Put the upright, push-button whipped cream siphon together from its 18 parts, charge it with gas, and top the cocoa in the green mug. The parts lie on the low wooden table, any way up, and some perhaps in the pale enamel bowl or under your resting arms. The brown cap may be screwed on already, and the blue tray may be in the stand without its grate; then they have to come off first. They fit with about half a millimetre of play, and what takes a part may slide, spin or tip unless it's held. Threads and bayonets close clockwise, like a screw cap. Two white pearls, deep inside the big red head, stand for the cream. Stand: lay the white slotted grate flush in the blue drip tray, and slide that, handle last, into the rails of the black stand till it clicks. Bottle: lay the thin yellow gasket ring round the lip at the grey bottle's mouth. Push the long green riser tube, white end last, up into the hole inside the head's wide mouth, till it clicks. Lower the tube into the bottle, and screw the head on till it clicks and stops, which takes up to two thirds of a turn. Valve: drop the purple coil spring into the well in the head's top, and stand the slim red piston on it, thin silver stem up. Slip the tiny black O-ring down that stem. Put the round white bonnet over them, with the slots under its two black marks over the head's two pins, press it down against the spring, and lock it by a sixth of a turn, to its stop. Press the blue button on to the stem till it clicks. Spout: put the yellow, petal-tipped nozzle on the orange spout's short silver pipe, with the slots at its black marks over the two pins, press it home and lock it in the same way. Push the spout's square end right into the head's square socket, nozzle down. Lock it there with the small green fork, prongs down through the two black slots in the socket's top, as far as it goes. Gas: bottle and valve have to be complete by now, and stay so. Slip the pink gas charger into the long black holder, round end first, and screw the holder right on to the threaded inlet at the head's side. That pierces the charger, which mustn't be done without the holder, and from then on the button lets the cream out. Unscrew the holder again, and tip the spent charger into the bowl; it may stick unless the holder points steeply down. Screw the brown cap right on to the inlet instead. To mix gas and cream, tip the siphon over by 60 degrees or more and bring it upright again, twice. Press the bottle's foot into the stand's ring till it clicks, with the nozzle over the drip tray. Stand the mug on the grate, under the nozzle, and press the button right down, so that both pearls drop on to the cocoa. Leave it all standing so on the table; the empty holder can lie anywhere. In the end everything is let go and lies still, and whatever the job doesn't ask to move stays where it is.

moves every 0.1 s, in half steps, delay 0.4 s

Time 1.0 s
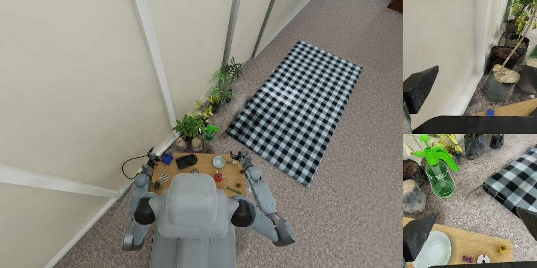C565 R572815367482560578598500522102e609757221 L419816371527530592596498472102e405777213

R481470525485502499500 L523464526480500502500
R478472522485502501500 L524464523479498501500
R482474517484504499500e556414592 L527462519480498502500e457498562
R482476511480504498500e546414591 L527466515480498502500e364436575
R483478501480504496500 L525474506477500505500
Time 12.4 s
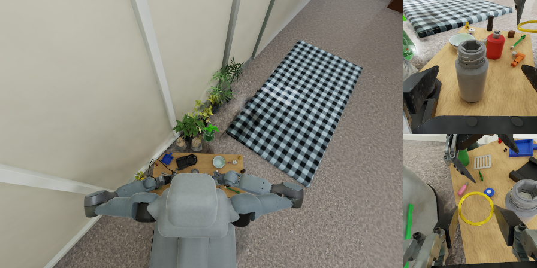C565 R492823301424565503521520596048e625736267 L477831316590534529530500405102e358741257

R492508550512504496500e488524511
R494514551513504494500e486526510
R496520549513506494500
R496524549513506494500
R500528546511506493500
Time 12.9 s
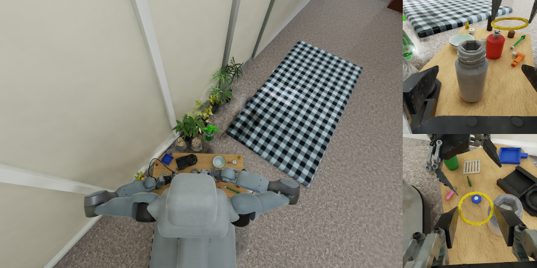C565 R489823312427568510523511597048e622739272 L477831316590534528530500405102e358741257

R500518527506504496500
R501508509
hold
hold
hold
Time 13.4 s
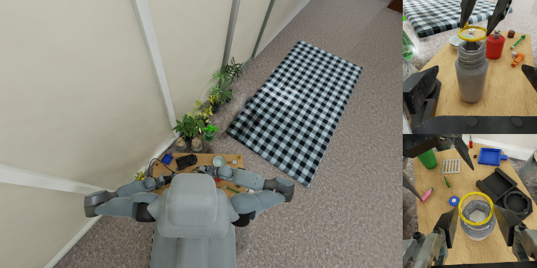C565 R488828322431570519528501596048e619745274 L477831316590534528530500405102e358741257

R500506500
R500512500
R501516498
R501518496
R502516494
R501510496
R499506496
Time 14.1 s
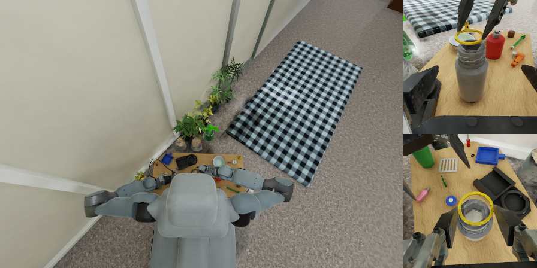C565 R488830323431570520528500596048e619746275 L477831316590534528530500405102e358741257

R499502496
R499502496
R501502496
R501502496
R501502496
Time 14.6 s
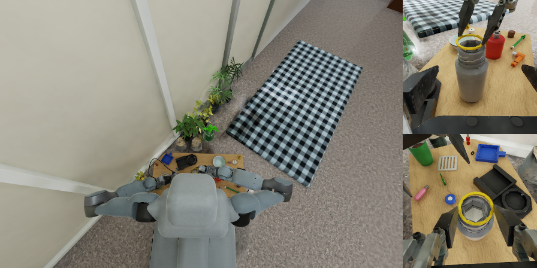C565 R488832322431570520528500596048e618746275 L477831316590534528530500405102e358741257

R501502496
R501502496
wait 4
R499502497
hold
R501504498
R500506500
R500508500
R500508500
R498504499
hold
hold
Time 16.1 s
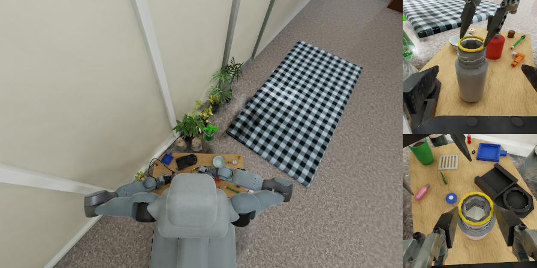C565 R489833322431570519528500596048e618746274 L477831316590534528530500405102e358741257

hold
R498502499499500502527
R500502500499500502527
R500502500498500499520
R500500500498500499505
hold
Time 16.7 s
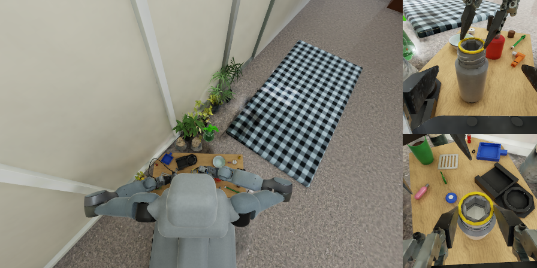C565 R488833322431570520528501596054e618747275 L477831316590534528530500405102e358741257

hold
hold
hold
hold
hold
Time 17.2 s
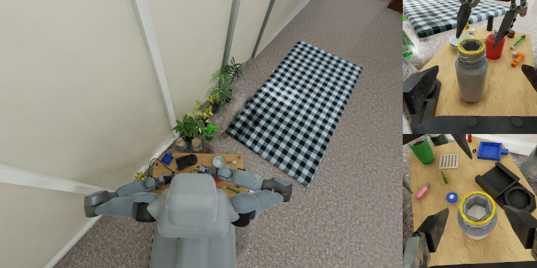C565 R488833322431570519528502596074e619745273 L477831316590534528530500405102e357740258

hold
R523476495 L518476502503506511489
R546454488 L535454503503514522489
R559454469500512506495 L541438509507516517491
R557464449500522513495 L537450508506514513500
R549488440494522511494 L539468504504514514500
R536498447492516510494 L544468506505516516500
R535504457494516511494 L550470508506516515500
R542510455495518509494 L552472509504514514500
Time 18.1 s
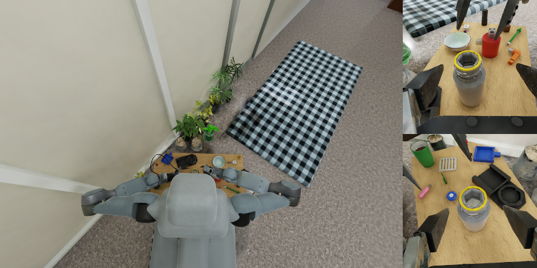C565 R499825318430566526535502593071e625736266 L483824316586546521521505402091e357738260

R542516455493518508494 L547482509504514512500
R539518458493516508494 L546484509505514510500
R541522465492514504494 L544496506502514513500
R540524469493512502494 L551498504502516513500
R541524471493510502494 L557504506504518514500
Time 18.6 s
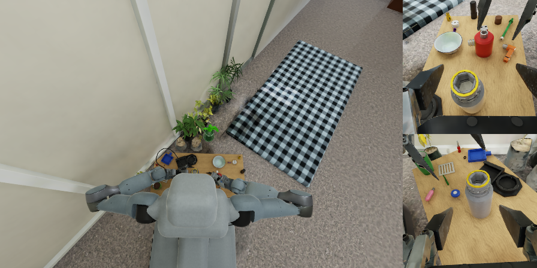C565 R508825308428560535549509587061e629725255 L494820316581558511506509401091e360744266

R546530469493510502494 L558512509503518516500e560560560
R552536471492510499494 L577532508501526521500e592570591
R556542470490508497494 L596550510502534526500
R580560467489504490494 L598570515501536528500
R601578462484500484494 L587588516499536529500
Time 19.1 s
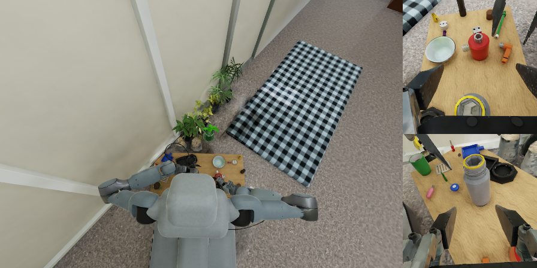C565 R518829303429558540557515581052e630719251 L507821317573569500490511401091e373756280

R617586465483494474494 L566598515498532525500
R619586470487486464494 L552598515499528523500
R623578477489478456494 L529586514500520519500
R623570484488474452494 L522566511499516515500
R617554490492474455494 L503540511499508508500
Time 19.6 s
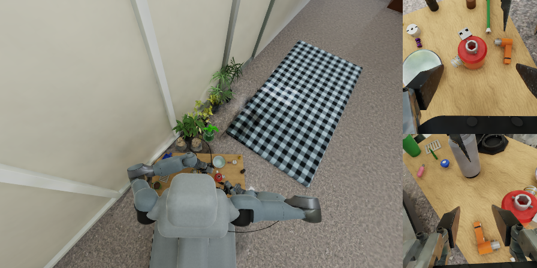C565 R538844294437570533560518578042e631715249 L530837317554582480458505410091e401767304

R606542491493474458494 L499516510
R587530491495480465494 L494504506
R563520493498484474494 L497502503
R531510495498492487495 L497502503
R509502499 L497502503
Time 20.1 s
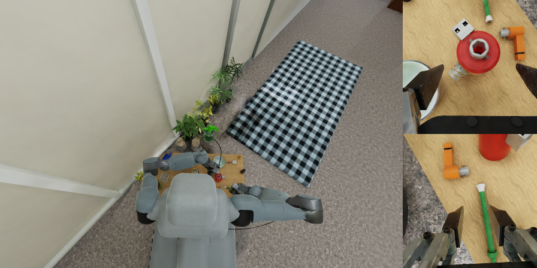C565 R568861288464592514545504589032e631713249 L536850318543586473447500415091e418768313

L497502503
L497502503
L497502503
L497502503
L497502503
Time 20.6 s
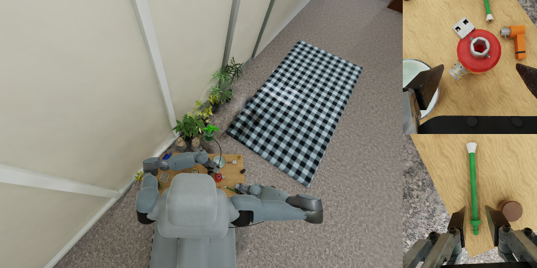C565 R576864287474596510540501592026e631713249 L535851319542587473447500415091e418768313

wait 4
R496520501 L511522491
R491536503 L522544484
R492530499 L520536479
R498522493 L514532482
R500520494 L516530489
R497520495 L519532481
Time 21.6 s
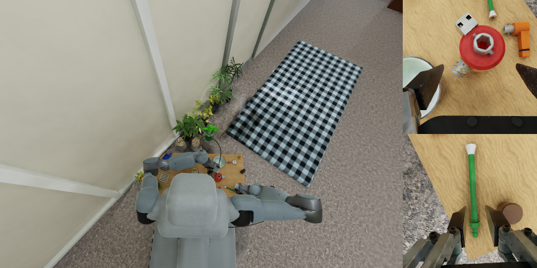C565 R575867289474596511540500592026e631715250 L537855319543587474447501415091e420769313

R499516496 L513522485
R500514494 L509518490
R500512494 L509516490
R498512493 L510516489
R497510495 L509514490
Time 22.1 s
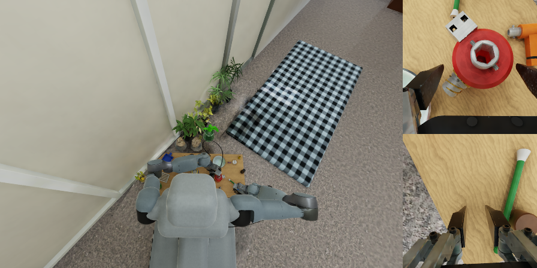C565 R574871289474596511540500592026e630720252 L540862316542587474447500415091e425772311

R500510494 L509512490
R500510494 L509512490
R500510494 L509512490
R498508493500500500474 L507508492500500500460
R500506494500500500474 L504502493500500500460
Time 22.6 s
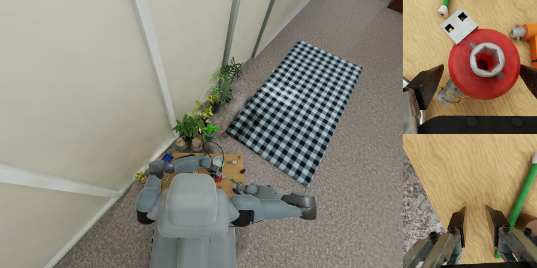C565 R573872289474596511540500592026e630722252 L542865315542587474447500415091e427773310

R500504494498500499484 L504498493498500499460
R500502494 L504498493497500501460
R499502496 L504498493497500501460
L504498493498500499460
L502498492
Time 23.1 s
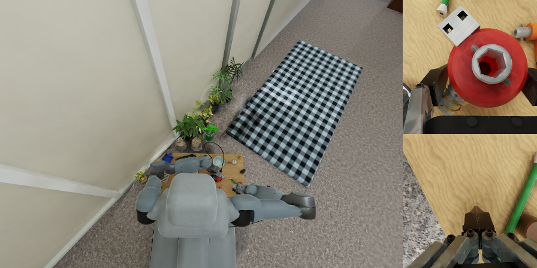C565 R573874289475596511540500592000e630723253 L543867315542587475447501415075e428774309

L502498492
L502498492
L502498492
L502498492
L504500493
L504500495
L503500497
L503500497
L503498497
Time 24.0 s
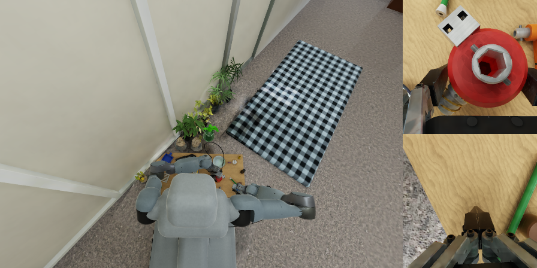C565 R573874288475596510540501592000e630723253 L543867314542587474448500415075e428774309

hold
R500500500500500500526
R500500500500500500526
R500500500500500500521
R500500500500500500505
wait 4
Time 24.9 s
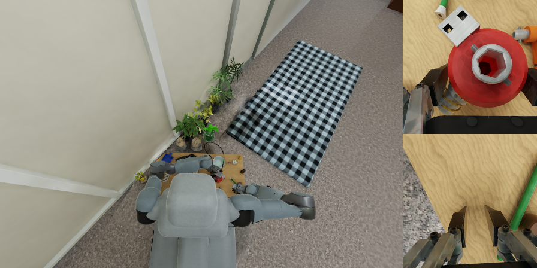C565 R573874288475596510540501592025e630722252 L543867314542587474448500415075e428774309

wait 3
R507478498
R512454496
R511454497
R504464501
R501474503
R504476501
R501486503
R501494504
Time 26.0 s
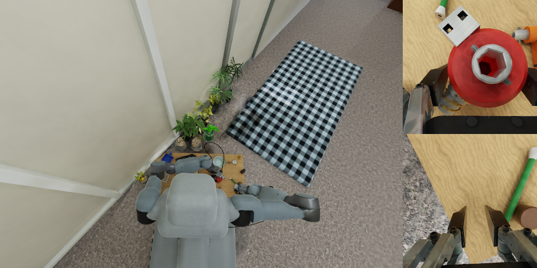C565 R575867287475596510540501592025e631716250 L543867314542587474448500415075e428774309

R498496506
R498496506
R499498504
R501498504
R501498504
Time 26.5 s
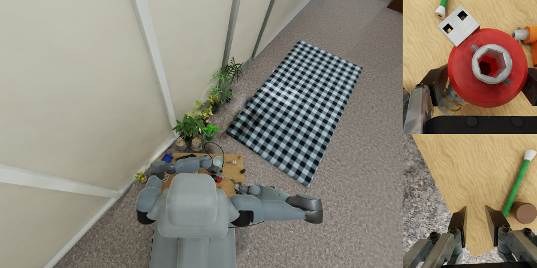C565 R576864287475596510540501592025e631713249 L543867314542587474448500415075e428774309

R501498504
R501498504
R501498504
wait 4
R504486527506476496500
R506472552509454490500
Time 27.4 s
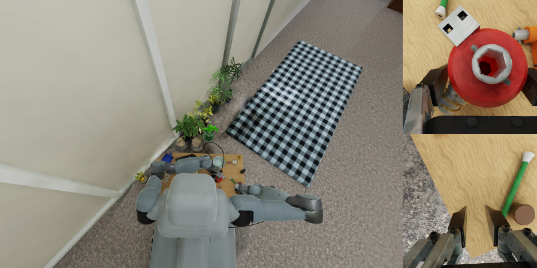C565 R576864287475596510540501592025e631713249 L543867314542587474448500415075e428774309

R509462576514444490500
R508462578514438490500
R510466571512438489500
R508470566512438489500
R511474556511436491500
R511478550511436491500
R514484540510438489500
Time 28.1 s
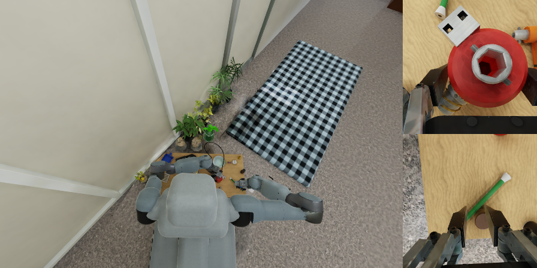C565 R579856301480598507489491599025e631713250 L543867314542587474448500415075e428774309

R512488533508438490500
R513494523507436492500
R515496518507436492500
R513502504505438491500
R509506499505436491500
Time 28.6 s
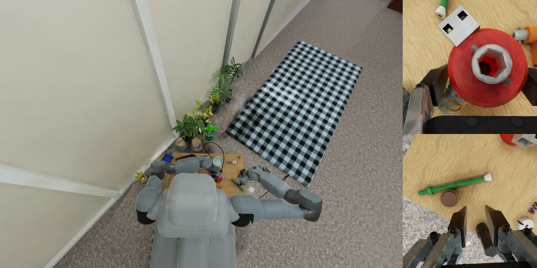C565 R582851312485599505435487575025e631715252 L543867314542587474448500415075e428774309

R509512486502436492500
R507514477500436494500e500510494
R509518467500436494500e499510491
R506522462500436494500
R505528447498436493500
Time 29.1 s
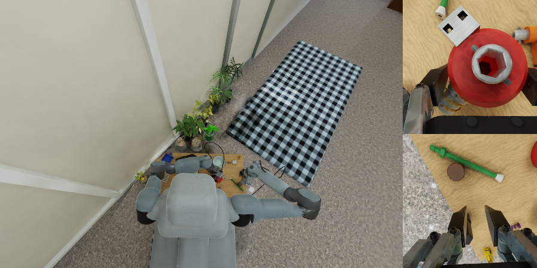C565 R586851314492600503403491524025e631717254 L543867314542587474448500415075e428774309

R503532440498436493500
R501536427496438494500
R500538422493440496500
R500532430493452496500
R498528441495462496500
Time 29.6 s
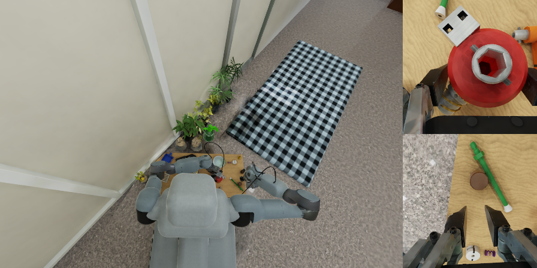C565 R588856306498600502406499465025e631718253 L543867314542587474448500415075e428774309

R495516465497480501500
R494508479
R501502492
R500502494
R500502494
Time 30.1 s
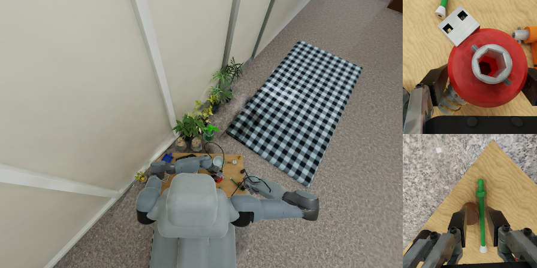C565 R589863293501600500427501432025e631718252 L543867314542587474448500415075e428774309

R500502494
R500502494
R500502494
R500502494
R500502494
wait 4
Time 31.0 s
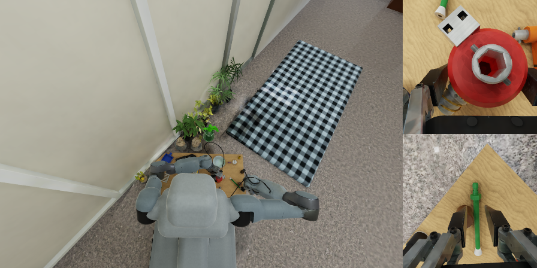C565 R589863293501600500427500432025e631718252 L543867314542587474448500415075e428774309

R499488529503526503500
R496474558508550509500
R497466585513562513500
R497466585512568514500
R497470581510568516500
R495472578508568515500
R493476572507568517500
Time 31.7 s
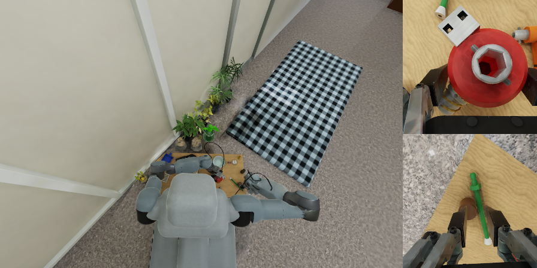C565 R587860300495600503410496457025e631717252 L543867314542587474448500415075e428774309

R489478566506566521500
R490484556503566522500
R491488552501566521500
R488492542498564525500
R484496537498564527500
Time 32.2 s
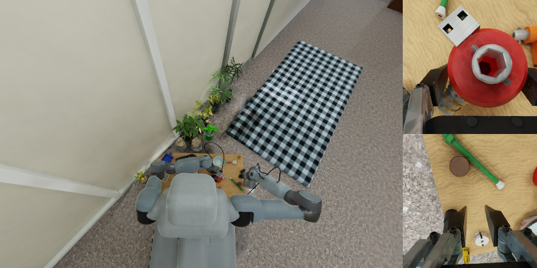C565 R583853317483597515403480517025e631716251 L543867314542587474448500415075e428774309

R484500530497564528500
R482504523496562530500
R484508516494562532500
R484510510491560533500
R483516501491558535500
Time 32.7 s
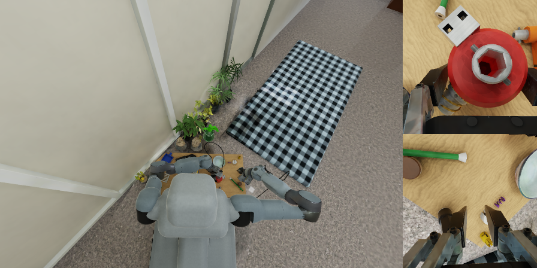C565 R579852327473592527437462568025e631717251 L543867314542587474448500415075e428774309

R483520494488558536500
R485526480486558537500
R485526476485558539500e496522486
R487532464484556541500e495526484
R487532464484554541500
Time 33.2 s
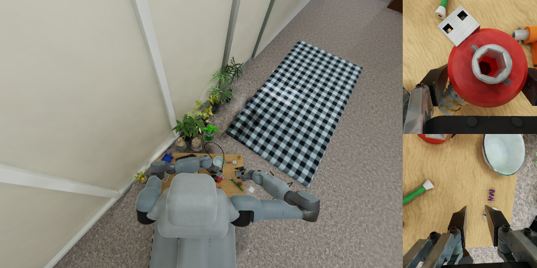C565 R574854329463585538497458591025e630719251 L543867314542587474448500415075e428774309

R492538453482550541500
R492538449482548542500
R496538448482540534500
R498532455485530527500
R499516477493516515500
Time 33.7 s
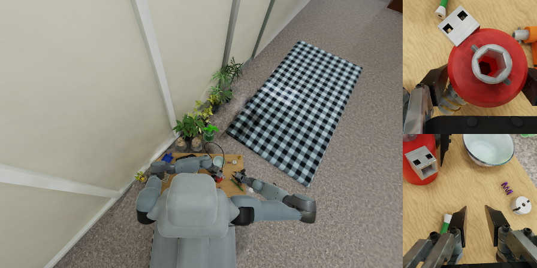C565 R569860322453574549554480582025e629725249 L543867314542587474448500415075e428774309

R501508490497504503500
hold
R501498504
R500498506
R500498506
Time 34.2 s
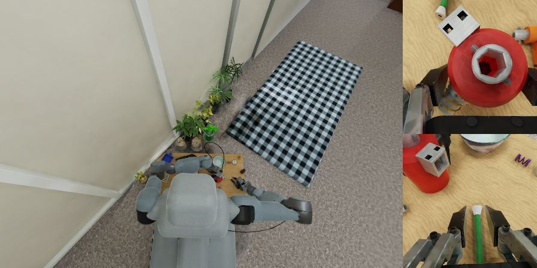C565 R569866313450570552573500569025e628730247 L543867314542587474448500415075e428774309

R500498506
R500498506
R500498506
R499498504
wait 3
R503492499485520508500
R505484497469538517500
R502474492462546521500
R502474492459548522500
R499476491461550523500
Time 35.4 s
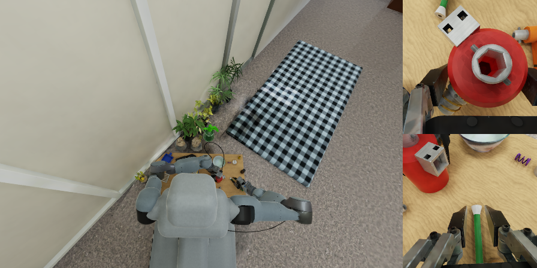C565 R569866314453571552577505564025e629728247 L543867314542587474448500415075e428774309

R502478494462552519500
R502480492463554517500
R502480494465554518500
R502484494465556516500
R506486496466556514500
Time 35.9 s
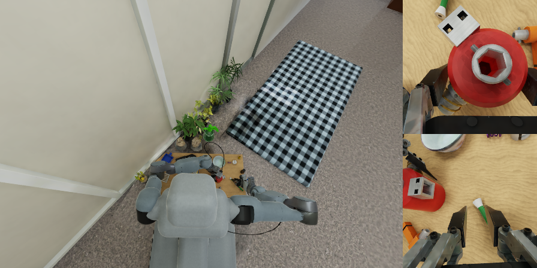C565 R571862311461581544592537515025e630720247 L543867314542587474448500415075e428774309

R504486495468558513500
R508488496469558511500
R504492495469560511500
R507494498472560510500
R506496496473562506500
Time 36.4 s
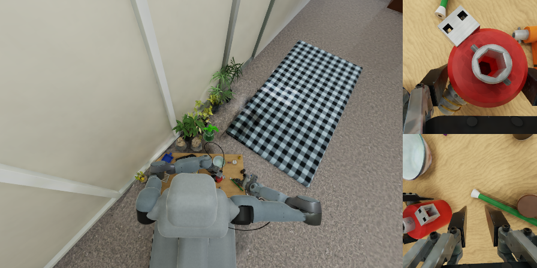C565 R573859309470589535577544454025e631716247 L543867314542587474448500415075e428774309

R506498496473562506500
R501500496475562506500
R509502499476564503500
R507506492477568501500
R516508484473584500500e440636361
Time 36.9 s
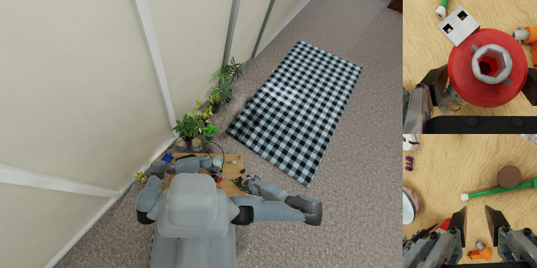C565 R575858306479595523533529410025e630719244 L543867314542587474448500415075e428774309

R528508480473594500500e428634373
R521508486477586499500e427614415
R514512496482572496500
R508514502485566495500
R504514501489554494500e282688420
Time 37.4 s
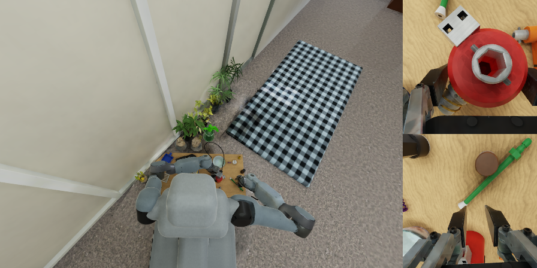C565 R576860305490599512477510403025e620739230 L543867314542587474448500415075e428774309

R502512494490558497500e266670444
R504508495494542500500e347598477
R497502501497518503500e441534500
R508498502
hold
